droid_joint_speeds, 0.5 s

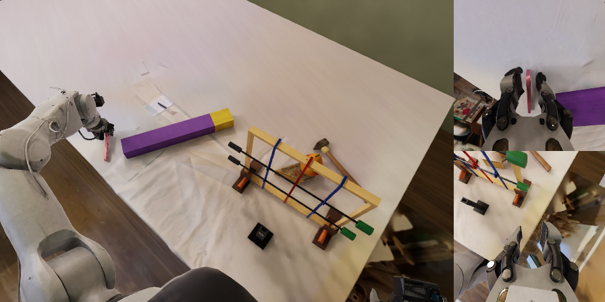R joints 38 0 -17 -130 5 12 56, 413 -254 212, 61 36 -70, 50 -87 0, 38. L joints -58 -15 101 -55 -49 3 -45, 282 774 21, 16 21 -97, 77 -64 -2, 25. Camera 177 17 868, 38 33 -86, 66 -75 0

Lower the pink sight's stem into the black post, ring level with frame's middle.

[0.00, 0.00, 0.00, 0.00, 0.00, 0.00, 0.00, 0.68, 0.08, 0.00, -0.07, 0.02, 0.00, -0.01, 0.00, 0.80]
